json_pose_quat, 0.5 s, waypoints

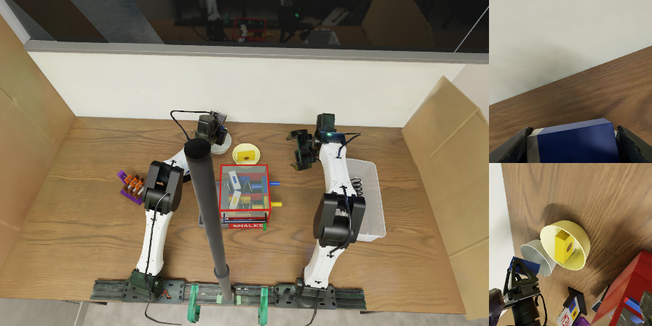R 466 -205 193, 42 45 -79, -81 -21 -55, 91. L 642 83 102, 84 -22 -50, -32 -94 -13, 55. Camera -112 -36 1008, 54 0 -84, 3 -100 2
{"right": {"position": [0.466, -0.205, 0.193], "rotation": [0.323, -0.776, 0.540, -0.043], "gripper": 0.091}, "left": {"position": [0.642, 0.083, 0.102], "rotation": [0.025, 0.848, -0.174, 0.501], "gripper": 0.055}}

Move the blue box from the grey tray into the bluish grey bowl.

{"right": {"position": [0.467, -0.205, 0.192], "rotation": [0.323, -0.775, 0.541, -0.043], "gripper": 0.092}, "left": {"position": [0.644, 0.091, 0.074], "rotation": [-0.001, 0.854, -0.145, 0.500], "gripper": 0.014}}
